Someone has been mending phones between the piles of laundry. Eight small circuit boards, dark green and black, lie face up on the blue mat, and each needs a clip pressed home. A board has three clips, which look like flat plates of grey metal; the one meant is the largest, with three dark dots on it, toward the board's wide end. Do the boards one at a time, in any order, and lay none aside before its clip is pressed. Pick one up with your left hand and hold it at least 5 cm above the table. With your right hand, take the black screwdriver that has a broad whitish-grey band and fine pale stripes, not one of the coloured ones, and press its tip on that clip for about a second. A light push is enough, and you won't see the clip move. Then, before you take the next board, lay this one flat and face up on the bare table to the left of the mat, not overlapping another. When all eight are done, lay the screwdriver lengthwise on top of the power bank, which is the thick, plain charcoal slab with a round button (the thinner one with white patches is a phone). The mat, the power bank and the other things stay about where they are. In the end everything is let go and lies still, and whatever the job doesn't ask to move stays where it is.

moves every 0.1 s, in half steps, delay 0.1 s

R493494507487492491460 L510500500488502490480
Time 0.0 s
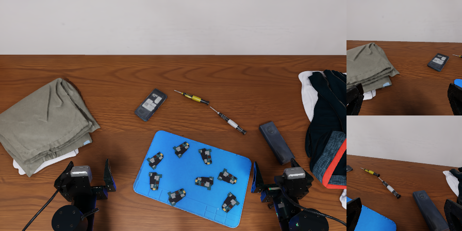C562 R570668305497509600600495504096 L445669308493514599600499507095

R483488515477484483460 L520500502475506479480
R477474526471478480462 L529488506469506472491
R473458536477474479480 L533464508474504466500
R473464546479470480490 L534462513474502466500
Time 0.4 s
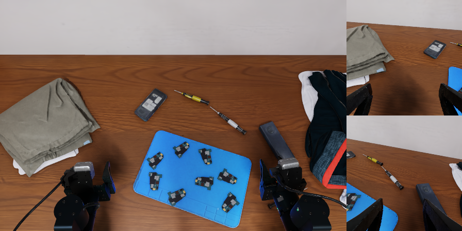C562 R568670308492526596599490511042 L448674308498532595599491505076

R474470550479468480500 L534468515472500466500
R477478559481468484500 L535470519470498466500
R477480565482466486500 L539472522470496468500
R479492569484466489500 L540474526470494468500
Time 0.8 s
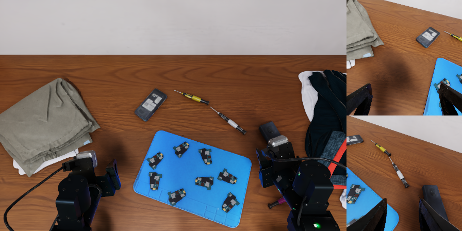C562 R565670316481544588595486527037 L452674309504553585597478509076

R480498572485466491500 L543476529469492470500
R482506572489468494500 L545480533467488471500
R484512574491468496500 L547484533466488473500
R486520571490470498500 L548490536466484477500
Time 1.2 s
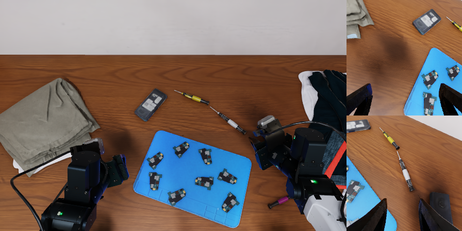C562 R562675327471558576589488543037 L459676312509571570593469519076

R489522569492470498500 L550494536465484479500
R492522564496472501500 L554498539467482481500
R493526560496474501500 L554504539467480483500
R494530552497476504500 L556508539466478487500
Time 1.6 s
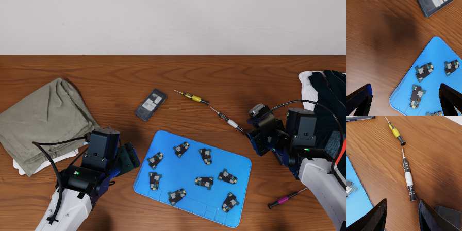C562 R561683337462566565583493555037 L466681315511586549589470533076

R495530550497478504500 L558516538465476489500
R496528544499480506500 L560526536465474493500
R496526542499482506500 L563532532464474495500
R498522534501484506500 L559534530468474498500
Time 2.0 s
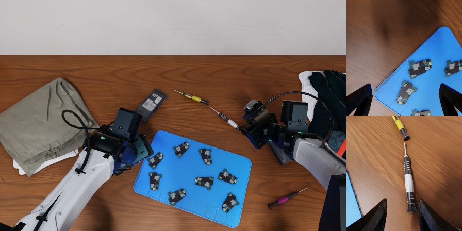C562 R560692344455569557577497563037 L474688318508596527585480549076

R498516530501488506500 L554532525473476501500
R499510526503490505500 L547526521479478502500
R499502524503492505500 L539520520485482501500
R500500520505492505500 L533516519489484502500
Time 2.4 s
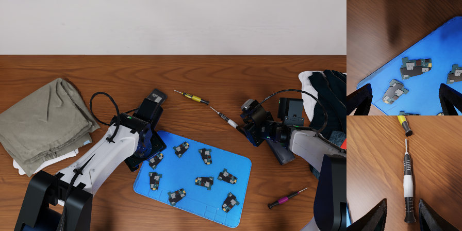C562 R560698346452570553574501567037 L481695319503599510580492560076

R503496519505494505500 L528514515491488502500
R503496517503494505500 L526510513494490501500
R503492519506496503500 L524508513496492501500
R503492517506496503500 L522506512496492501500
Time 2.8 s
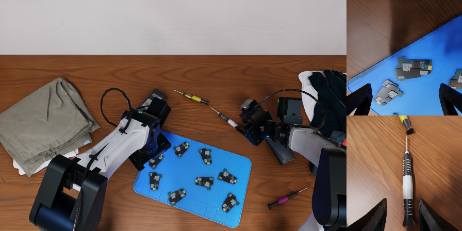C562 R560699347450570551573502569037 L483699319500600503576498565076

R501494515504496503500 L522508514496494501500
R503494517503496505500 L522508512496494501500
R503492517505496505500 L520506512
R502490513505498505500 L518500512
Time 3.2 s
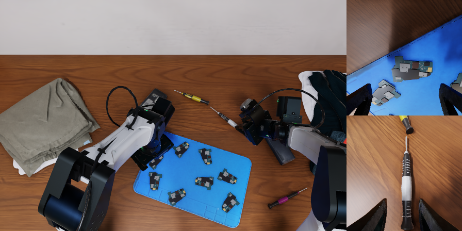C562 R560700348449570551572502569037 L485701319498600499574502567076

R502490511506498503500 L514496513
R502488511 L513494515
R502488511 L512496512
R502490511 L512496512
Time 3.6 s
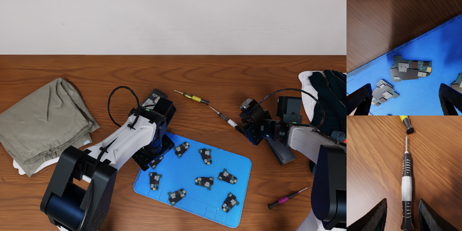C562 R560700348449570550572502570037 L486702319498600499574502568076

R502492511 L509498508
R500494508 L507498505
L504498503
hold
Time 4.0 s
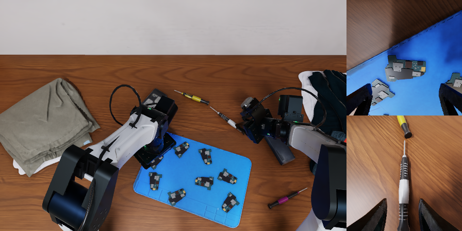C562 R560699349448568551571502570037 L487701321499600500574501568076

hold
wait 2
R492520509
R485536515500498500500
R482542511
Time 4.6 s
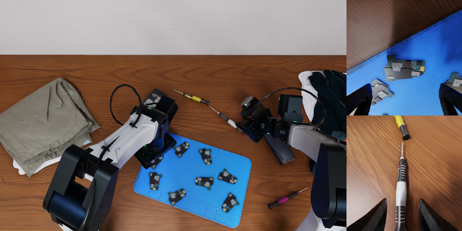C562 R560700351448567553571500570037 L487701321499600500574501568076

R483534503 L498514500498496500500
R485520503 L498524502498494500500
R484514501 L496532499498492502500
R484514499 L494530499500492500500
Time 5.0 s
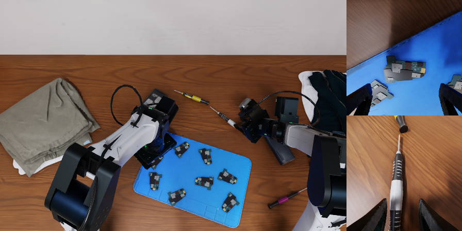C562 R560705353448567552571501570037 L487703321499600499573502569076

R484514497 L491530494500494502500
R487514495 L488530488498494502500
R487516495 L487534485495494503500
R487516495 L487534485495494503500
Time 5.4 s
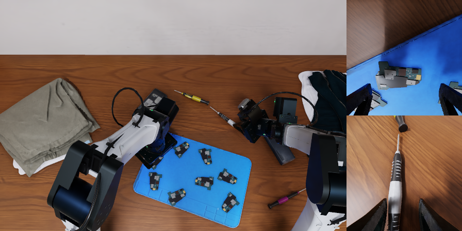C562 R560707353448567553571500570037 L488705322500600501571500570076

R485514493 L486530487495494503500
R485512493 L487524485495496503500
R485508493 L486518487495496503500
R487510491 L486516487
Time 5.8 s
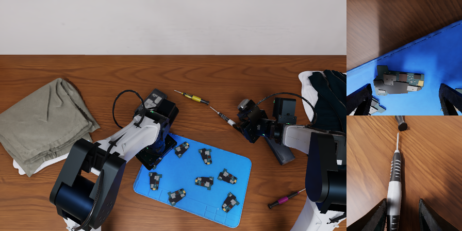C562 R559707354448567553571500570037 L488708322499600500570500572076

R487510491 L488516488
R487510491 L488514488
R489508492 L490512490
R495508493 L493506495
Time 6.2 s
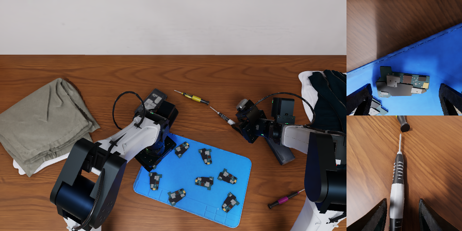C562 R558708353447567552571501571037 L487709321499600499569502572076

R499508494 L496504497
R501506494 L496504497
R501506494 L496502497
R499504494 L496502497
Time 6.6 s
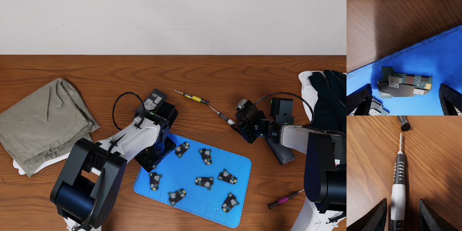C562 R558708353448567552571501570037 L487709321498600498569502572076

R499504496 L496502497
L496502497
L496502497
L496502497
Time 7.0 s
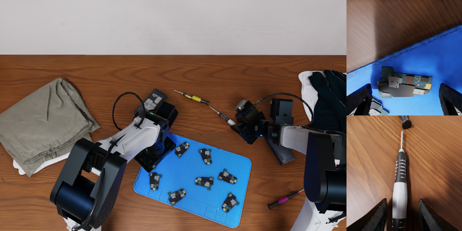C562 R558709353448568552571501570037 L487709321498600499569502572076

L496502497
L496502497
R500500500500500500463 L496502497500500500472
R500500500500500500463 L496502499500500500472
R500500500500500500486 L491502494497500504487
R500500500500500500486 L493502497497500504491
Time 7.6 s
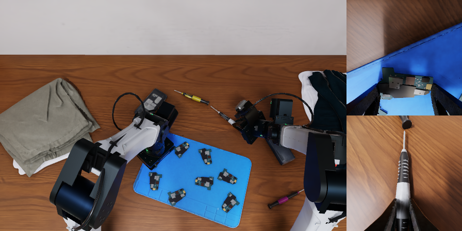C562 R558709353448568552571501570015 L487709321500600500569501572058

R500500500500500500486 L494502499500500502491
L494502499500500502491
L494502499
L494502499
R500476500 L499480496
R500452500 L503458494
R496422499497502504490 L507444495500508502490
R493394505501504504490 L522434512507518495490
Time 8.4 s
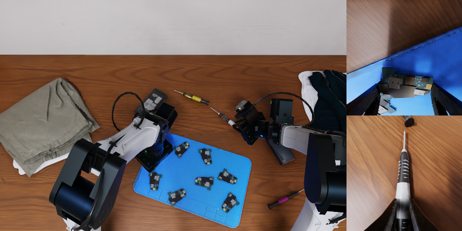C562 R557708350447570548571505570015 L485709317496600494569508572058

R491370517509508508490 L535424529516524491490
R493384525513506505490 L538430536519522487490
R482394511506514513490 L547422531519530487490
R467404492494520523490 L552414524517538487490
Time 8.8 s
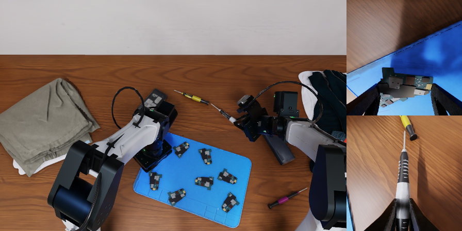C562 R556697349447570547573510567015 L484704316493599491573511567058

R458406476484528532490 L568414517519544485490
R453414467479530535490 L579418515519548483490
R453428456472532538490 L566434515517536485490
R454436453470532539490 L549446520517522487490
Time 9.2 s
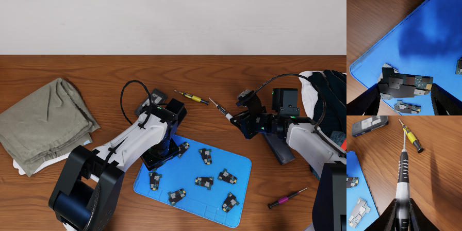C562 R550687345445568548579524556015 L490698314493599492585510552058

R456438451468532539490 L534454523515512487490
R457436449468530539490 L532454524515508487490
R459440449468530539490 L532456524517508487490
R459442447468530539490 L532456524517506487490
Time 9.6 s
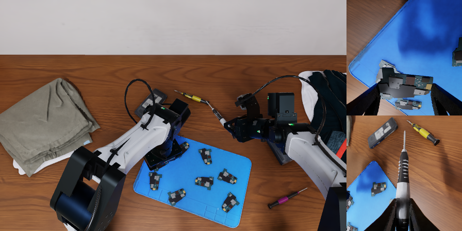C562 R543681338441567545581546537015 L492697315493599493587510548058

R461446446466528538490 L527462517514506488490
R462446444464528538490 L518476512507504493490
R464448444465528536490 L511490506
R466450443463528536490 L506500501
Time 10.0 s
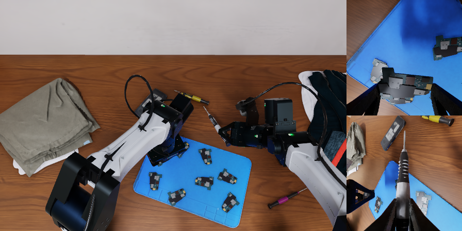C562 R537676329437565542576563516015 L495692317497600499589503546058

R468454443463526536490 L504504499
R470458443463526534490 L501504496
R470460441461526533490 L501504496
R471462439461526533490 L500504498
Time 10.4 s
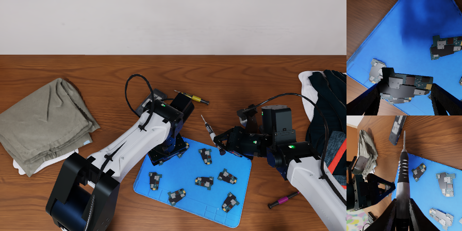C562 R531671320432563538564576489015 L495691317498600500589502546058

R475462440459524533490 L500504498
R477466441459524531490 L500504498
R477468441459524531490
R479470441458524529490
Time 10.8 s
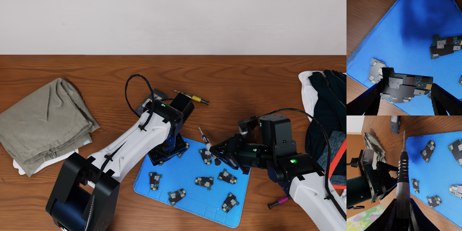C562 R527668311428561534551579466015 L495691317498600499589502546058

R481472439456522528490
R481474441456522528490 L498504500
R470476431459514525490
R462478423461506523490
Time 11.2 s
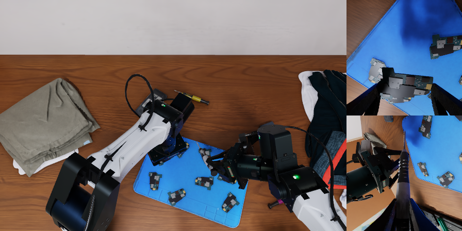C562 R524667303425560529539575446015 L496691317498600499589502546058

R465480436470502519490
R463482438479490512490
R455486434488480508490
R452486434495474507490
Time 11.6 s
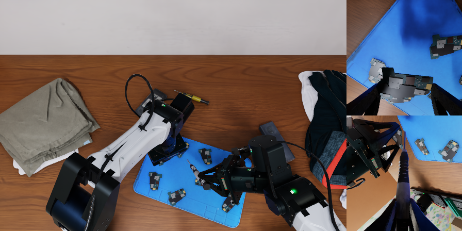C562 R518666292421558519535568436015 L495691317498600499589502546058

R455478477499482506490
R460474517501492506490
R469470535503498505490
R471466537507498505490
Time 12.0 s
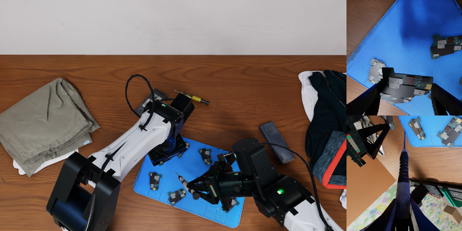C562 R511667288420559508541565436015 L495692317498600499589502546058

R471468535509500506490
R473474536509500506490
R478478530509500506490
R482478529509500506490
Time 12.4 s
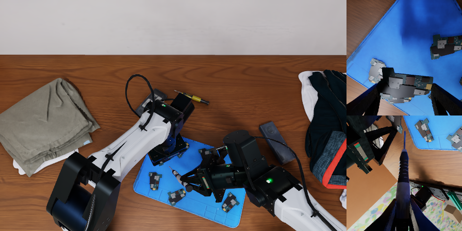C562 R507667292419558507541565436015 L495692317498600499589502546058

R485478526509500504490
R485476524509500504490
R485476524511500506490
R485478526511500506490
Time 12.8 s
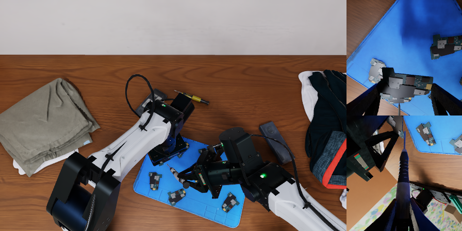C562 R506669295419558507541565435015 L495692317498600499589502546058

R488478522509500504490
R491476517507500503490
R493474513507502503490
R494474511507502503490
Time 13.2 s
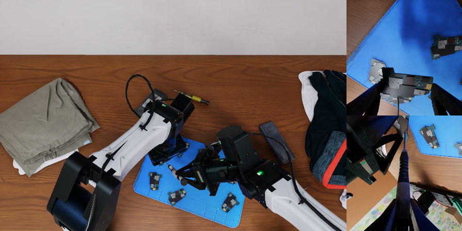C562 R505670296419558508540565436015 L495692317498600499589503546058

R494474511507500503490
R496476511507500503490
R496478511507500503490
R498484508506500501490
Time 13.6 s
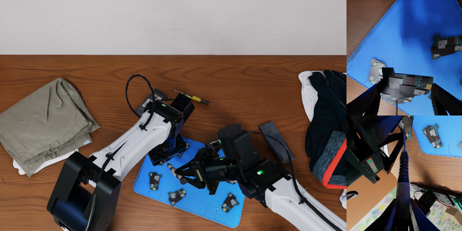C562 R504668297418557508540566437015 L495692317498600499589503546058

R499490504
R500494502
hold
hold
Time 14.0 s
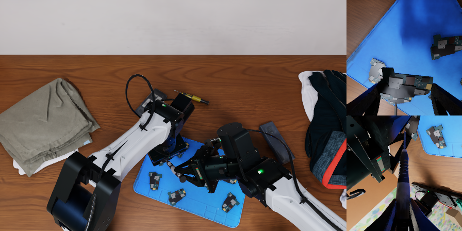C562 R504667298418556509539567438015 L495692317498600499589503546058

hold
R495506507
R489512514
R490516512
R495520507
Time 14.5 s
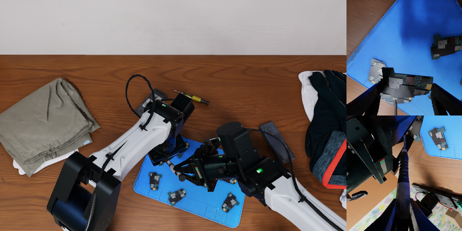C562 R503667299418556510539568438015 L495692317498600499589503546058

R498522502
R498528498
R502536492
R507544485493500497490
